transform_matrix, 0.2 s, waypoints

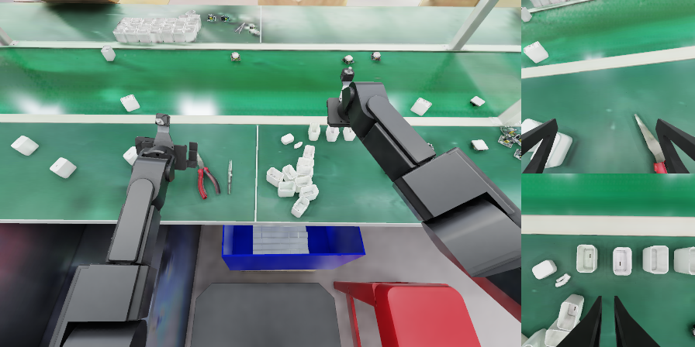R 670 -194 123, 42 2 -91, 1 -100 -1, 12. L 605 264 101, 83 8 -55, -2 -99 -16, 99. Base. Camera 216 26 621, 49 -1 -87, 0 -100 0
right matrix: 0.908 0.011 0.419 0.670 0.005 -1.000 0.015 -0.194 0.419 -0.012 -0.908 0.123; gripper: 0.012
left matrix: 0.554 -0.016 0.833 0.605 -0.142 -0.987 0.076 0.264 0.821 -0.160 -0.549 0.101; gripper: 0.099
base: 0.000 0.000 0.000

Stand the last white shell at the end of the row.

right matrix: 0.907 0.005 0.422 0.671 0.002 -1.000 0.008 -0.200 0.422 -0.006 -0.907 0.125; gripper: 0.013
left matrix: 0.554 -0.015 0.832 0.605 -0.142 -0.987 0.076 0.264 0.820 -0.160 -0.549 0.101
